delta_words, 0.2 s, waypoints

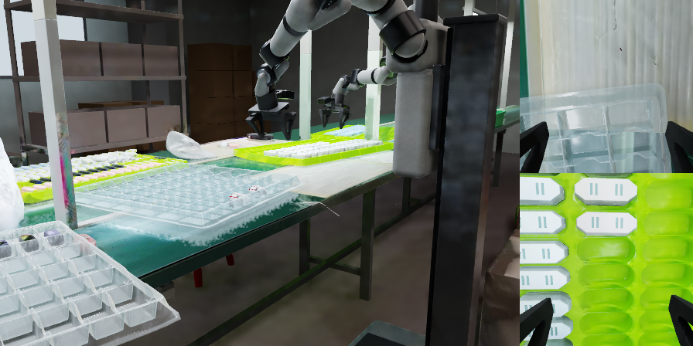R 312 202 1980, -19 97 -17, -68 0 73, 87. L 42 162 1326, 20 94 28, 80 0 -61, 90. Camera 304, 0 20 98, 100 1 0

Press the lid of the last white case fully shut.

R left 1 up 2 tipaway 0 close 2 L right 0 tipaway 0 open 1
